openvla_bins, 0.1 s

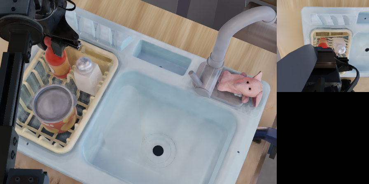R -130 -74 679, 0 39 92, 90 39 -17, 16. Camera 708, 0 -40 -92

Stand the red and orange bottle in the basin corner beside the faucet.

128 126 122 128 128 128 0
